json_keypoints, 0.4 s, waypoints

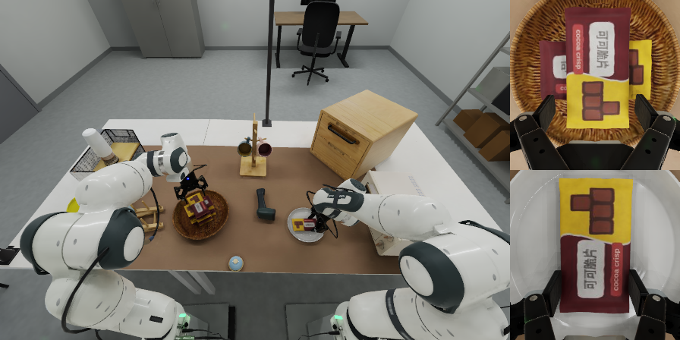R 389 -257 -2, -2 34 -94, 100 4 -1, 66. L 465 317 111, -26 -14 -96, -54 84 3, 87. Camera -81 17 964, 65 1 -76, 1 -100 -1
{"right": {"points": [391.3, -297.3, 111.0, 345.7, -258.6, -1.5, 431.5, -255.4, -2.4]}, "left": {"points": [496.5, 333.3, 225.4, 436.2, 362.2, 112.2, 493.6, 271.8, 109.2]}}

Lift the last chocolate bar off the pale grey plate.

{"right": {"points": [391.5, -297.1, 133.8, 365.9, -257.7, 21.0, 412.2, -255.9, 20.7]}, "left": {"points": [505.3, 319.8, 256.5, 439.9, 340.6, 144.3, 512.3, 261.1, 139.0]}}
